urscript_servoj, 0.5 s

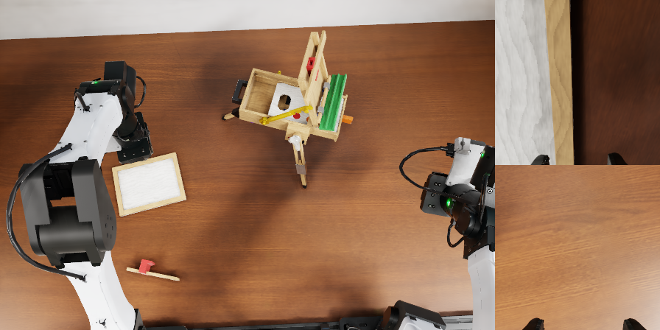R joints -21 58 48 -46 -4 -6, 254 -334 174, 55 -13 -83, -24 -97 0, 34. L joints 1 121 92 -59 0 -103, 404 254 45, 1 -1 -100, 97 23 1, 25. Camera 27 32 896, 37 -2 -93, -5 -100 0
servoj([-0.3612, 1.0171, 0.8394, -0.8012, -0.0719, -0.1036]) # right
rq_move(163) # right
servoj([0.0136, 2.1184, 1.5995, -1.0342, -0.0036, -1.7984]) # left
rq_move(186) # left

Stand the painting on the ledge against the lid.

servoj([0.0147, 2.1384, 1.5291, -0.9646, -0.0097, -1.7868]) # left
rq_move(187) # left
